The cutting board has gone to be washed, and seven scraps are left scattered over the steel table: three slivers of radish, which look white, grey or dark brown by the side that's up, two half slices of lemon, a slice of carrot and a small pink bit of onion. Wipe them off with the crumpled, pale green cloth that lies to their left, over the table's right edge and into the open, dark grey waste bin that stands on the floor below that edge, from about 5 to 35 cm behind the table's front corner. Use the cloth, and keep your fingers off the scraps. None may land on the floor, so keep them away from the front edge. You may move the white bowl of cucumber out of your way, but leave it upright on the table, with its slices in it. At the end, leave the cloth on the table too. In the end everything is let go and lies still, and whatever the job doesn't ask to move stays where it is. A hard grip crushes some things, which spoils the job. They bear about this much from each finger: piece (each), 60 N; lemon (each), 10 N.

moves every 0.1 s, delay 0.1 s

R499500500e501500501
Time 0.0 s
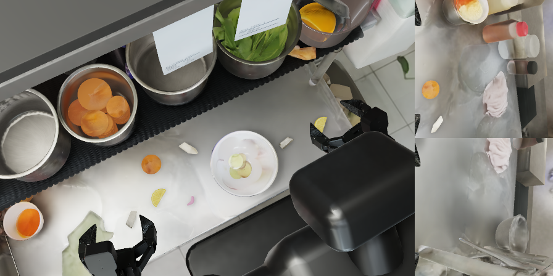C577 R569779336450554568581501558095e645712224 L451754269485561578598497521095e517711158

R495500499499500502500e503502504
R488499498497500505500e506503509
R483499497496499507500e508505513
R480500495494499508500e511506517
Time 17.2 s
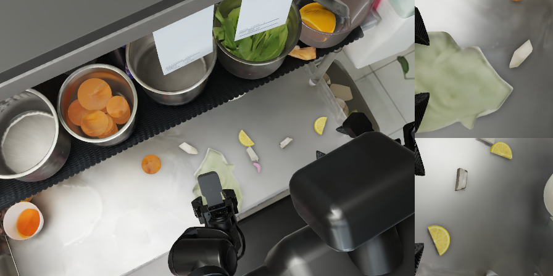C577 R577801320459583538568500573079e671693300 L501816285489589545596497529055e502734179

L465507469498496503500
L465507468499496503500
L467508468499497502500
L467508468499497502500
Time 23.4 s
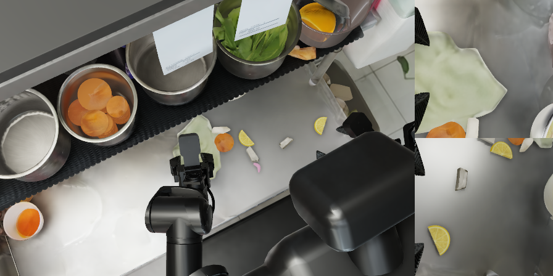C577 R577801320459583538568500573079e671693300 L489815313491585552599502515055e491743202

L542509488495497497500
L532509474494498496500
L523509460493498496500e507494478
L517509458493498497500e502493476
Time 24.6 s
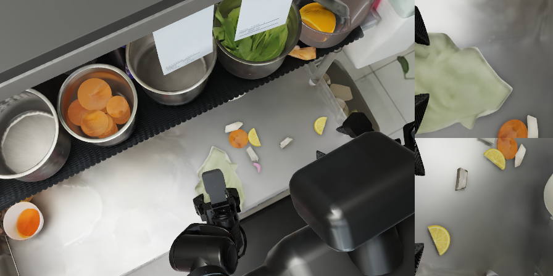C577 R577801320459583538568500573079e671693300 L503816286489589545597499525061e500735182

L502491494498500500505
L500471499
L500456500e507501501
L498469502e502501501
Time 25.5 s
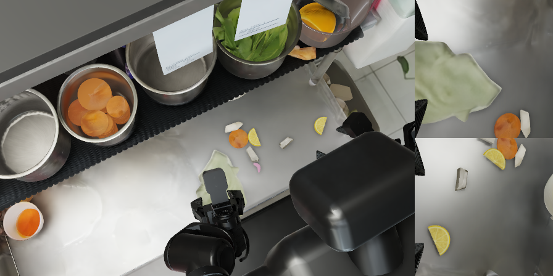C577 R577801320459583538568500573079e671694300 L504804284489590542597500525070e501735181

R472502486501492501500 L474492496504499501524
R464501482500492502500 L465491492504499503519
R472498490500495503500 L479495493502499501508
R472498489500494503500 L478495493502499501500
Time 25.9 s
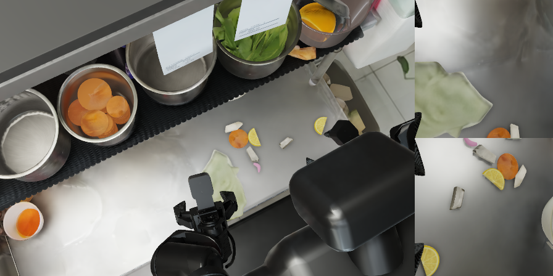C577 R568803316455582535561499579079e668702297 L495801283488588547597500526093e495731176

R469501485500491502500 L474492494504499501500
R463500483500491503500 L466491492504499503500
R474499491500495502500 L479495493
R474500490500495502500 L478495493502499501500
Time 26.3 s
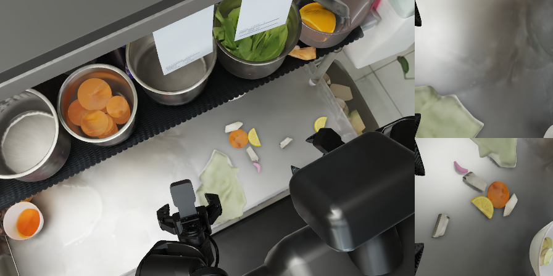C577 R557803311450581530552500586079e664710295 L485798282486585551596500527094e490726171

R470501486500492502500 L474493494504499501500
R463501482500490502500 L466492491503499503500
R475500490500494502500 L479496492
R474499490500494502500 L478495493502499501500
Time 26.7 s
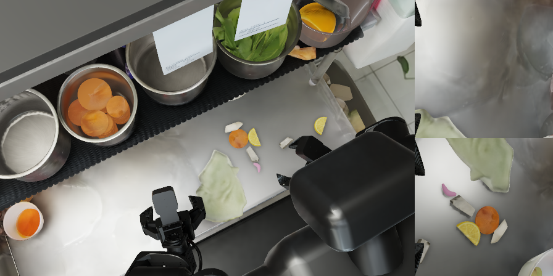C577 R546804306446581524542501591079e658718295 L474796280484582555596500528094e486720167

R470501486501492501500 L474493494504499501500
R462499483500491503500 L467494490503499502500
R474499489500494502500 L479497492
R476500490501494501500 L491500495
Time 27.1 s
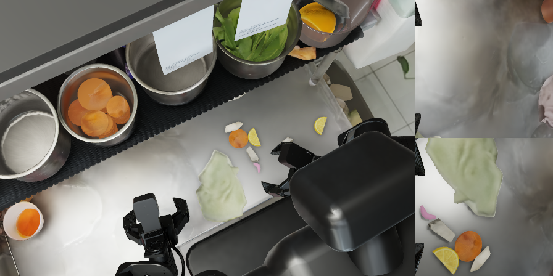C577 R535804302442579519532501595079e650725296 L464793279483579559596500528094e484715163

R470501486501492502500
R463500482500491503500
R476500489500494501500
R475499489500494501500
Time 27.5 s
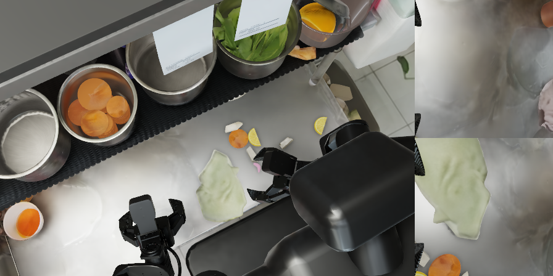C577 R525805297439578513522501598079e642730297 L463792278482579559596500529094e483715163

R470501486500491502500
R463500482500490503500
R476500490501494501500e479509499
R476503489501494501500
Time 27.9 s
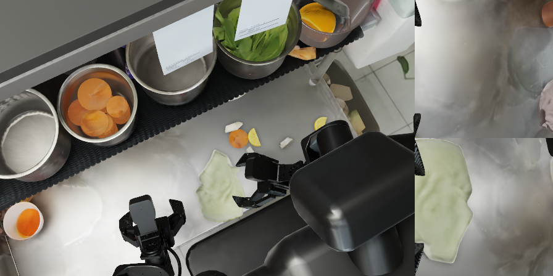C577 R514806292437577507511501599079e632734300 L463793278483579558596500529094e483714163

R473508486500492502500
R474507487500493502500
R485511494500497501500
R493515496
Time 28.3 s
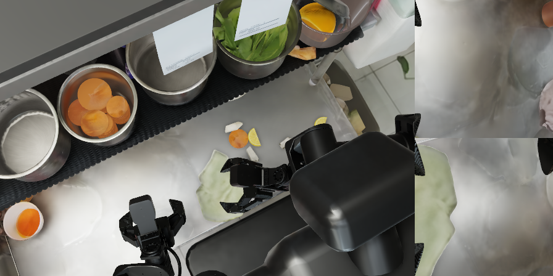C577 R505809289436576502503500600079e625736300 L463793278483579558596500529094e483714163

R499515497
R499512497
R499510497
R500509497
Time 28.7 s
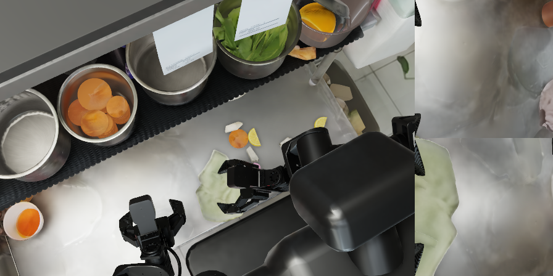C577 R504814289435576502502500600080e623737300 L463793278483579558596500529094e483714163

R501509497
R502508497
R503508497
R504509496
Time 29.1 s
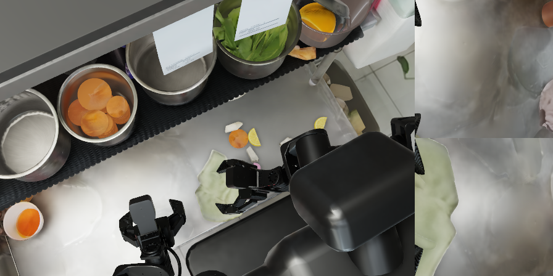C577 R503816289434575502503500600082e622737299 L463793278483579558596500529094e483714163

R505511496
R506512497
R507513497
R509513497500499497500
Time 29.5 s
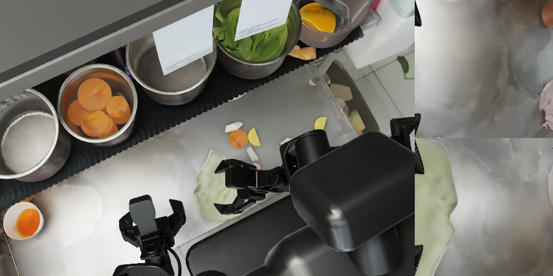C577 R501816289433574502503500600083e622738299 L463793278483579558596500529094e483714163

R510513497500499496500
R510512497500499496500
R511512497500500496500
R511512497500500497500
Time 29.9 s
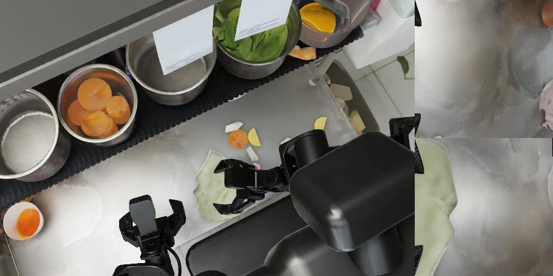C577 R501816289433574501502500600083e622738299 L463793278483579558596500529094e483714163

R511512497500500497500
R511512496500500496500
R511512496500499496500
R511512496500499497500
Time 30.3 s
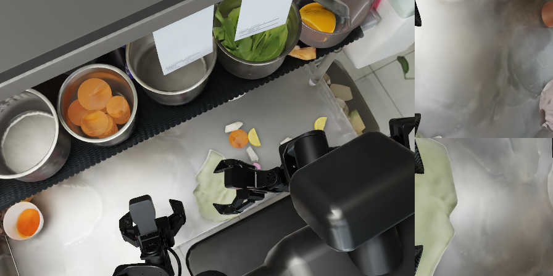C577 R501816289433574502502500600083e622738299 L463793278483579558596500529094e483714163

R511512497500499497500
R511512497499500496500
R511512497499500496500
R511512497500500496500
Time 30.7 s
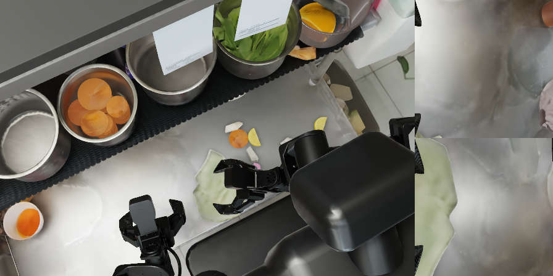C577 R501816289433574502502500600083e622738299 L463793278483579558596500529094e483714163

R511512497500500496500
R511512497500499497500
R511512496500499497500
R512512497500500496500
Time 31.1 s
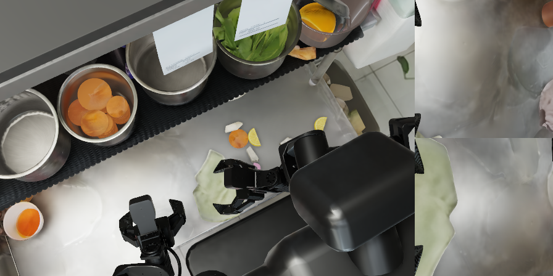C577 R501816289433574502502500600083e621738299 L463793278483579558596500529094e483714163

R512512497500500496500
R512512496499500496500
R512512496499499496500
R511512497500499496500
R511512497500500496500
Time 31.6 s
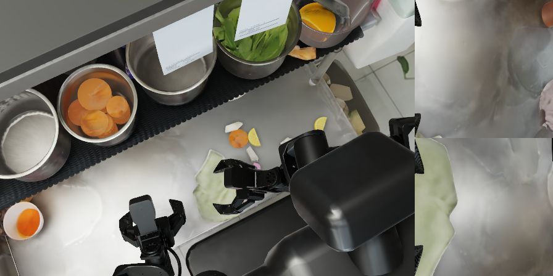C577 R501816289433574502502500600083e621738299 L463793278483579558596500529094e483714163

R511512497500500497500
R512512497500500497500
R512512496500499496500
R512512496500499496500
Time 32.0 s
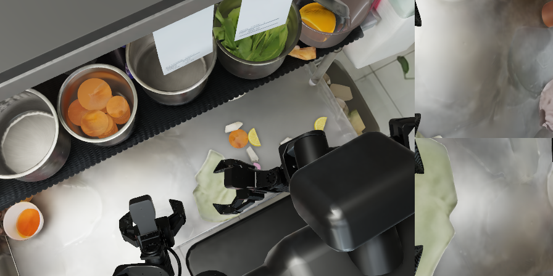C577 R501816289433574502502500600083e621738299 L463793278483579558596500529094e483714163

R512512497500500496500
R512512497499500496500
R512512496499499496500
R511512497500499497500
R511512497500500497500
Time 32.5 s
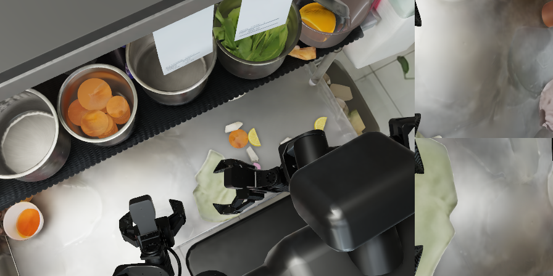C577 R501816289433574502502500600083e621738299 L463793278483579558596500529094e483714163

R512512497500500496500
R512512497500500496500
R511512496500500496500
R511512496499500496500
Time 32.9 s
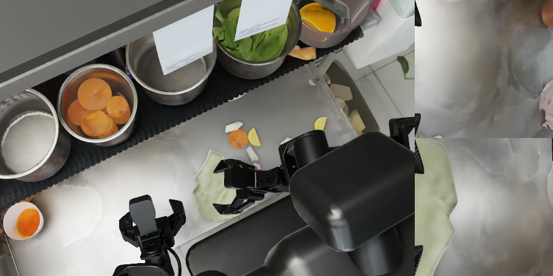C577 R501816289433574502502499600083e621738299 L463793278483579558596500529094e483714163

R512512497499499497500
R512512497500499497500
R512512497500500496500
R511512497500500496500
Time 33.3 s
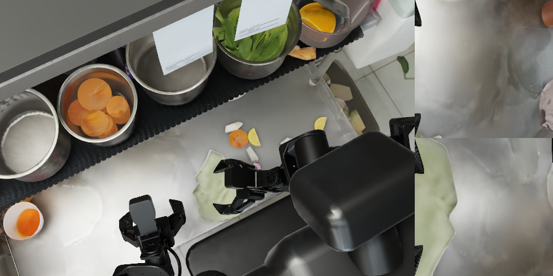C577 R501816289433574502502500600083e622738299 L463793278483579558596500529094e483714163

R511512497500500496500
R512512497500500496500
R512512496500499496500
R511512496499499496500
R511512497499500496500
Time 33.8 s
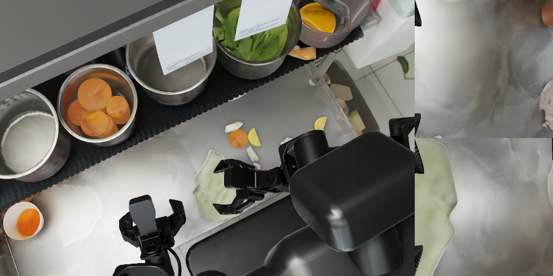C577 R501816289433574502502500600083e621738299 L463793278483579558596500529094e483714163

R512512497500500497500
R512512497500500497500
R512512496500500496500
R511512497500499496500
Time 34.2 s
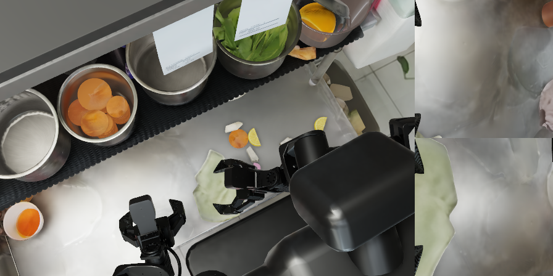C577 R501816289433574502502500600083e622738299 L463793278483579558596500529094e483714163

R511512497500499496500
R511512497500500496500
R511512497500500497500
R512512497499500497500
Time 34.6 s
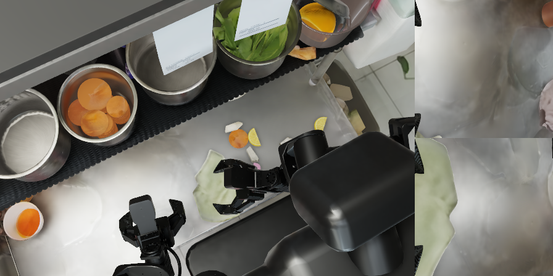C577 R501816289433574502502499600083e621738299 L463793278483579558596500529094e483714163

R512512496499499496500
R512512497500499496500
R511512497500500496500
R511512497500500496500
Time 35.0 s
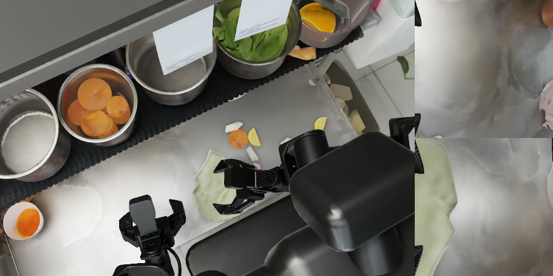C577 R501816289433574502502500600083e621738299 L463793278483579558596500529094e483714163

R512512497500500496500
R512512497500500497500
R512512497500499497500
R512512496499499496500
R512512497499500496500
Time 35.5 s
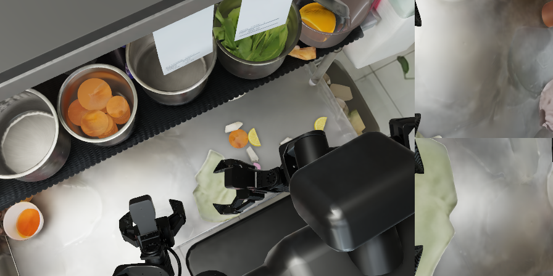C577 R501816289433574502502500600083e622738299 L463793278483579558596500529094e483714163

R511512497500500496500
R511512497500500496500
R511512497500500496500
R512512497500500497500
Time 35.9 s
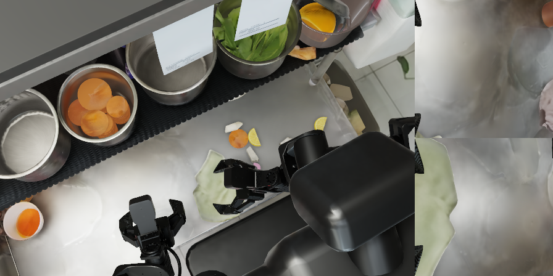C577 R501816289433574502502500600083e622738299 L463793278483579558596500529094e483714163

R512512497500499497500
R523511500499500496500
R534509504498500496500
R544510508499500496500
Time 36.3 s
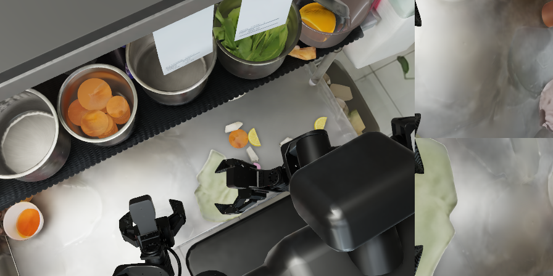C577 R503816290433574501502500600083e624737300 L463793278483579558596500529094e483714163

R547510509499501497500
R543510507499501497500
R543510508500501496500
R544510509500500496500
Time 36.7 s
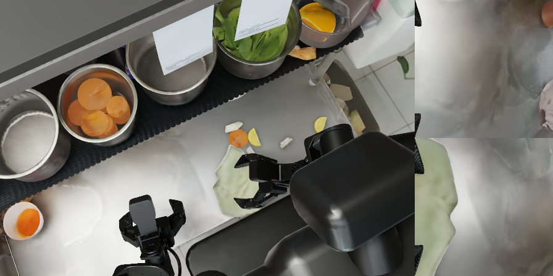C577 R516816293433574501503501600083e636731302 L463793278483579558596500529094e483714163

R542510509499500497500
R542510511500500497500
R545510512500500496500
R544510512500500496500
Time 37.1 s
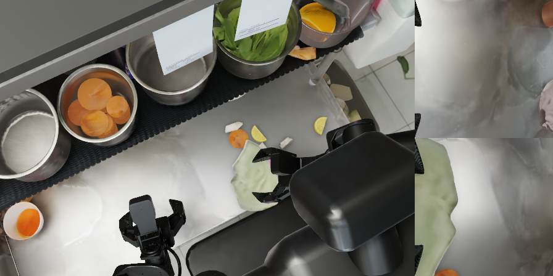C577 R529816297433574501503501600083e646724303 L463793278483579558596500529094e483714163

R544509514500500496500
R545509515500499496500
R542509514500499497500
R540509516500499497500
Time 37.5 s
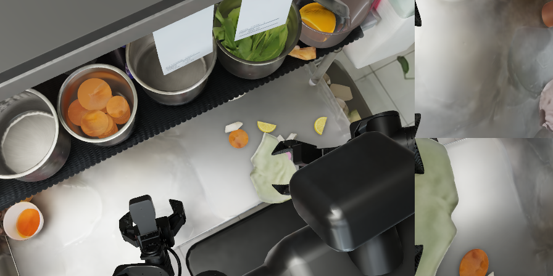C577 R542816302433574500502501600083e654716305 L463793278483579558596500529094e483714163

R542509517500499496500
R540509518500499496500
R540509518500500497500
R541509520500500497500
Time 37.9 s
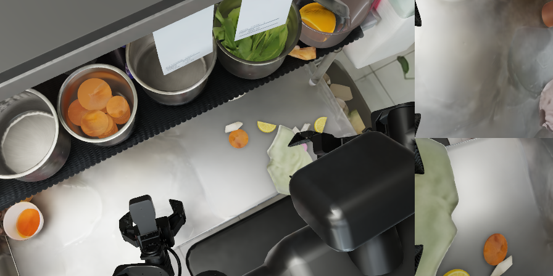C577 R554816308433574499500501600082e660708307 L463793278483579558596500529094e483714163

R539509518500500496500
R539509520500500496500
R540508522500500497500
R538509522500501497500
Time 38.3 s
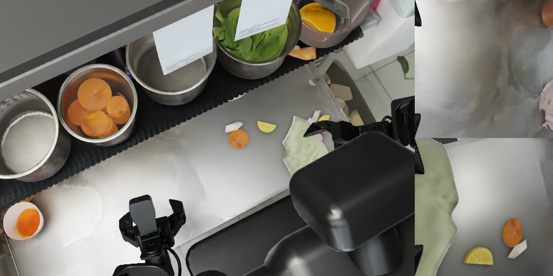C577 R565816316433574498498501600082e664701307 L463793278483579558596500529094e483714163

R537508521500502496500
R539508522500502496500
R537508522500501497500
R534508520500501497500
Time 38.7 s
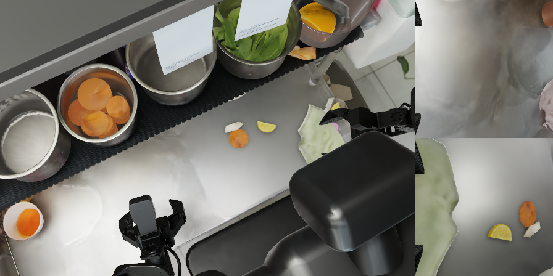C577 R577816324433574499499501600082e666696308 L463793278483579558596500529094e483714163

R532508518500501497500
R529508515500501497500
R525508512500502497500
R521507508500501496500
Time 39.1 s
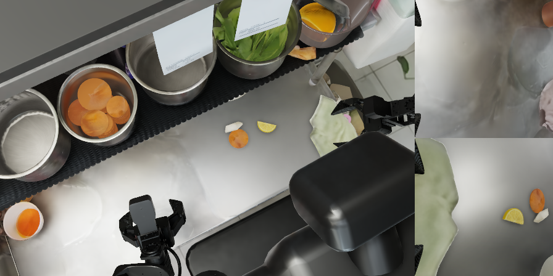C577 R585816331433574499500501600082e666694308 L463793278483579558596500529094e483714163

R520507506499501496500
R518507506499501497500
R517507506
R516507505
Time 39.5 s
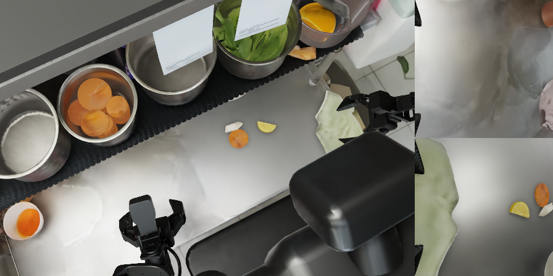C577 R588816334433575499500501600082e667693308 L463793278483579558596500529094e483714163

R516507504
R516507504
R515507504
R513507502
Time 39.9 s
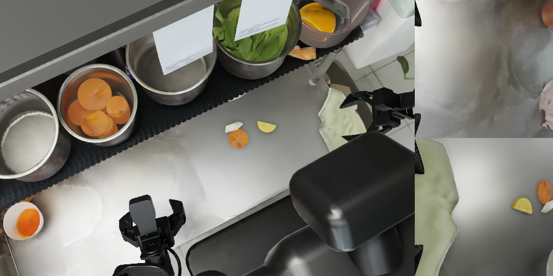C577 R591816336433575499500501600082e667693308 L463793278483579558596500529094e483714163

R511507500
R510507499
R510507499
R510507499
R510507499
R509507499
R509506498
R509506498
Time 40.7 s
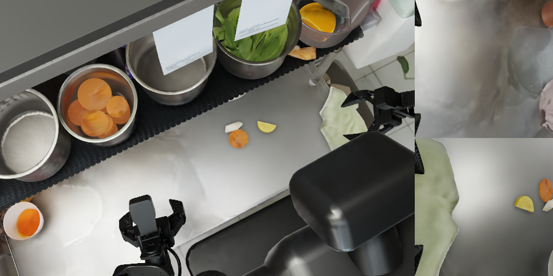C577 R591816336434575500501501600082e667693309 L463793278483579558596500529094e483714163

R509507498
R509507498
R508507498
R508506498
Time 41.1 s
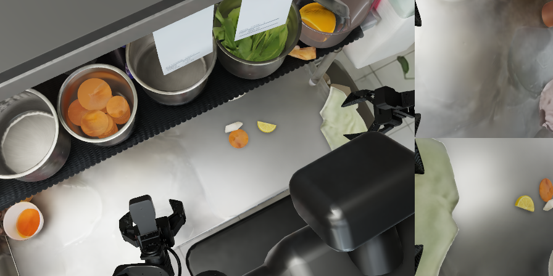C577 R592816337434575500501501600082e667693309 L463793278483579558596500529094e483714163

R508506498
R508506498
R508506498
R508507498
R508507498
R508506498
R508506498
R508506497
R508506497
R496507489500503498500
R484507480500505498500
R485506477498503498500
R482506471497503499500
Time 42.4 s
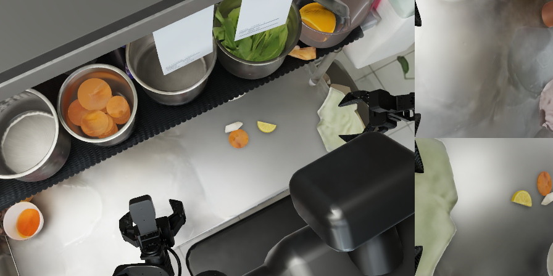C577 R588816336435576505505499600084e667693308 L463793278483579558596500529094e483714163

R477506471498505499500
R473506467497505499500
R473507466497505499506
R473507467497506499500
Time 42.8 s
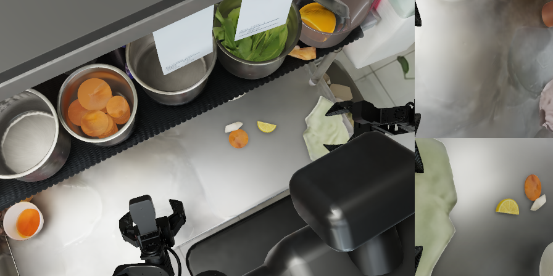C577 R577816329435576509513499599084e666696308 L463793278483579558596500529094e483714163

R474507467497506499500
R475507467497506499500
R474507466497506499500
R475507466497506499500
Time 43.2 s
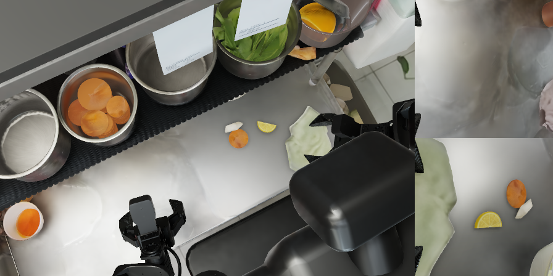C577 R564816322436575516523499597084e663703306 L463793278483579558596500529094e483714163

R475507466497506499500
R474507466497505498500
R475507467497505498500
R475507468497504499500e486528482
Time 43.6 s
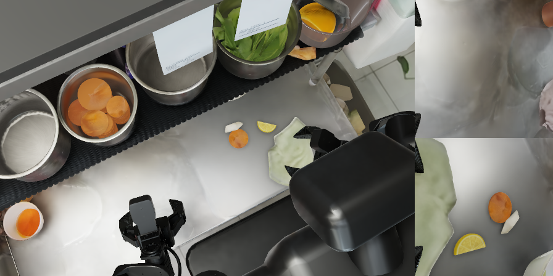C577 R552816315438575522533499595084e659712303 L463793278483579558596500529094e483714163

R474508468497503499500e484529481
R475508469497504498500
R475508469497503498500
R474508468497502498500
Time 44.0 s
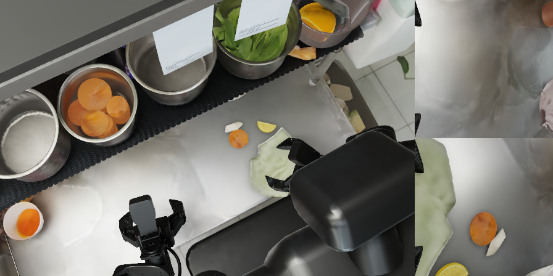C577 R539816307439575526539500592084e652723297 L463793278483579558596500529094e483714163

R475508470498501498500
R474508471
R473508471498500498500
R474509473
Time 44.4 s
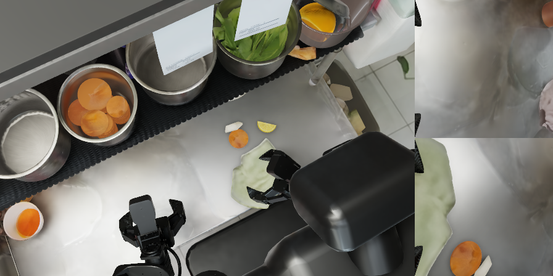C577 R526816300440575528541500591084e642731293 L463793278483579558596500529094e483714163

R473509474498499498500
R472509476498499498500
R471509477498499498500
R472509488498499498500
